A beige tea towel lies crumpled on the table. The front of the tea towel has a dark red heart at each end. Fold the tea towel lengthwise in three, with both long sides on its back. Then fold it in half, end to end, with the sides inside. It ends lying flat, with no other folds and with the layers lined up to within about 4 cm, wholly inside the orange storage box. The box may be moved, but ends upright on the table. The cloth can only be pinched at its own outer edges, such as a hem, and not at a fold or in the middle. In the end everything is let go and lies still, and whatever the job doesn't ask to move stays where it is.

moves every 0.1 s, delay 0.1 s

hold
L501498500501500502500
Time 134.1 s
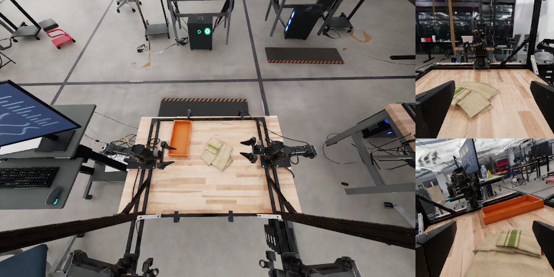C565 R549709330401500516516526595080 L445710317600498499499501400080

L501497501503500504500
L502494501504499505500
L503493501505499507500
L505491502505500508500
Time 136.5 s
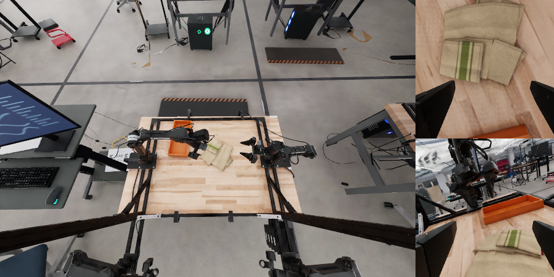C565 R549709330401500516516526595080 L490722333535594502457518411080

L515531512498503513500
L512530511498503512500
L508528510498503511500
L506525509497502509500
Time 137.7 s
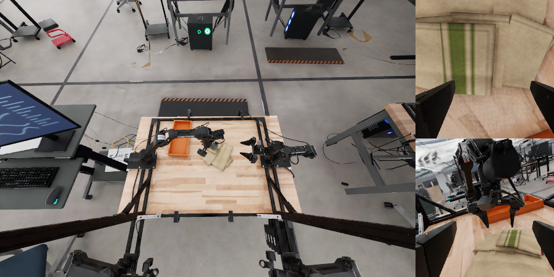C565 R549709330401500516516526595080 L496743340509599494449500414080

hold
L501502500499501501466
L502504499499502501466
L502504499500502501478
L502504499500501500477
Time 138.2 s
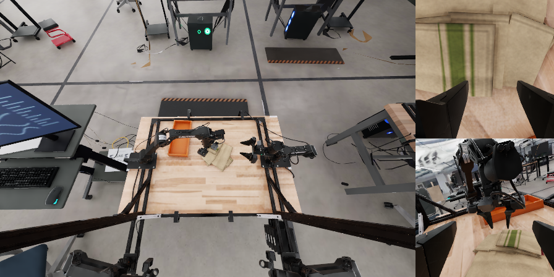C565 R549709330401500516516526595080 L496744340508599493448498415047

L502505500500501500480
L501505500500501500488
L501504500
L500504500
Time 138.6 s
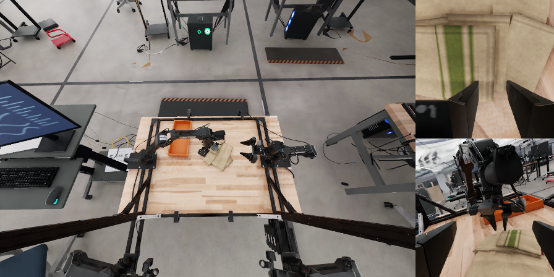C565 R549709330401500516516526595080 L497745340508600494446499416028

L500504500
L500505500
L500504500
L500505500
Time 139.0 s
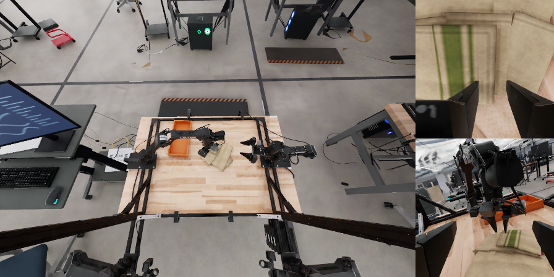C565 R549709330401500516516526595080 L497747340508599494446499416028

L500505500
L500506500
L500505500
L500504500
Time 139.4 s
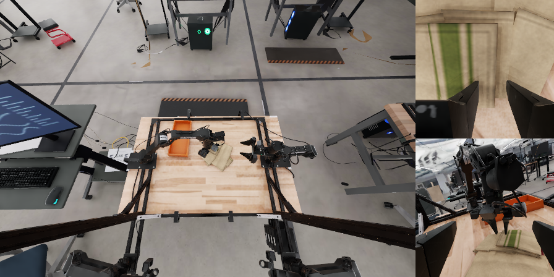C565 R549709330401500516516526595080 L497749340508599494446499416028

L500504499
L500505499
L500505500
L499505500
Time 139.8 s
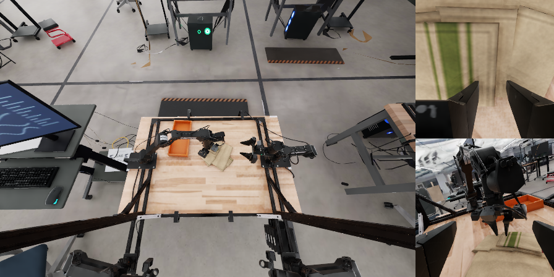C565 R549709330401500516516526595080 L497751340508599494446499416028

L500506499
L500506499
L500500500
L500500500
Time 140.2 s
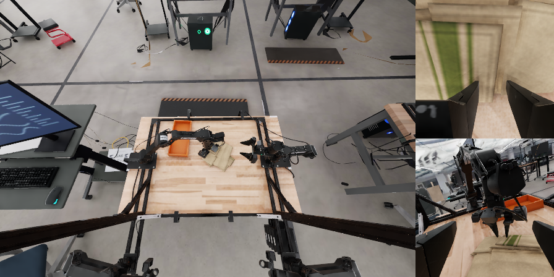C565 R549709330401500516516526595080 L497752340508599494446499416028

hold
hold
L500500500
L500499500
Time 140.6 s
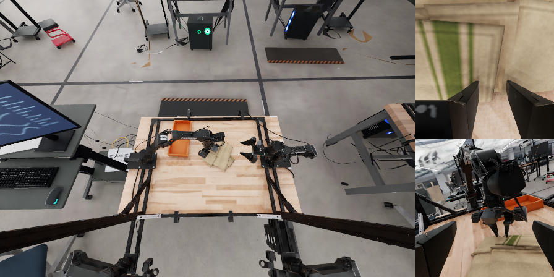C565 R549709330401500516516526595080 L497752340508599494446499416028

L500499500500500499473
L500500500500500499473
L499500499500500500485
L500500500500500500489
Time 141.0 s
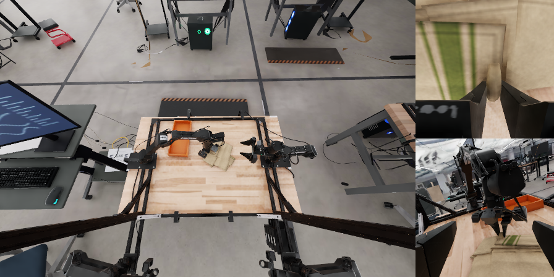C565 R549709330401500516516526595080 L497752340508599494446499416012

L500499500500500500489
L500499500500500500489
hold
hold
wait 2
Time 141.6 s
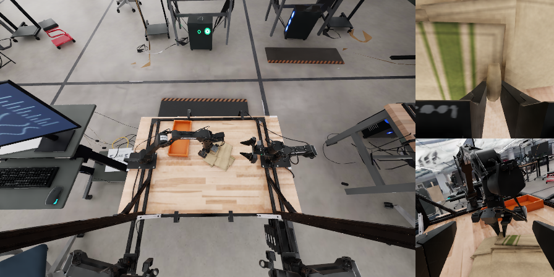C565 R549709330401500516516526595080 L497752340508599494446499416012

hold
L501490500501500497490
L501481500502500495490
L500468500504500489490
L499460499505500485490
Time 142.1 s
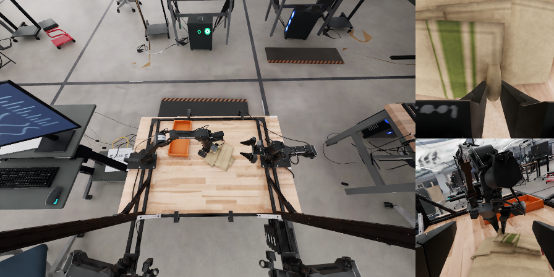C565 R549709330401500516516526595080 L497745340515599496446505416012

L499457498505500482490
L500459498505500481490
L498459496506500481490
L498458495506501481490
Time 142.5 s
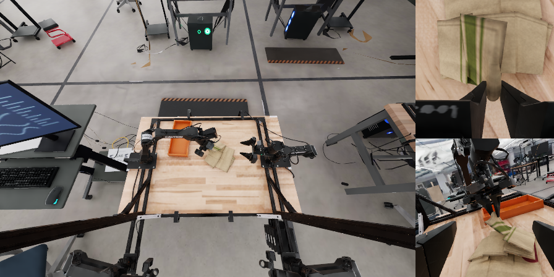C565 R549709330401500516516526595080 L497730339538593502449523417012

L498455492506502481490
L497454489505503482490
L497452487505503482490
L497452487505503482490
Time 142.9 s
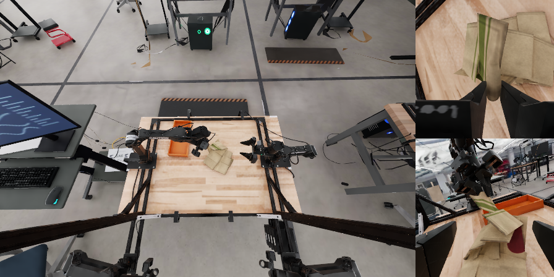C565 R549709330401500516516526595080 L497712335561579507455542421012

L497453486504504483490
L496453485504505484490
L495455480503506485490
L495457477503506486490
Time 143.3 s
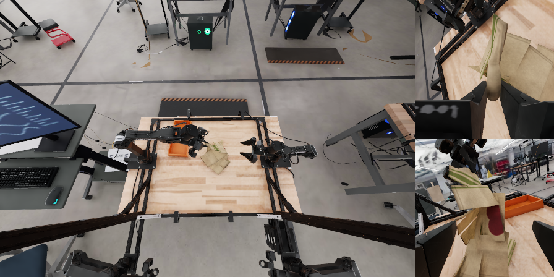C565 R549709330401500516516526595080 L496693330578562507462556426012

L495457477502507487490
L495456477502507487490
L496455477502507489490
L496456476501507491490
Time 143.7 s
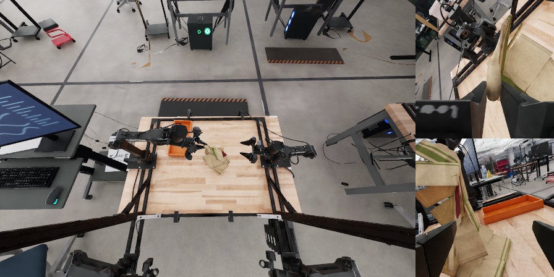C565 R549709330401500516516526595080 L495674319589545500466566432012

L496455478501507494490
L496456478500506496490
L496456478500506497490
L496457477500506497490
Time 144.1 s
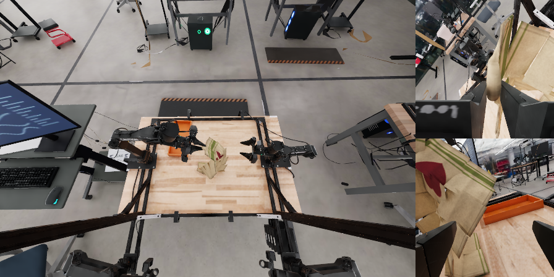C565 R549709330401500516516526595080 L493656310592539492465569436012

L497466482500505498490
L498475487500504499490
L500489494
L500496498
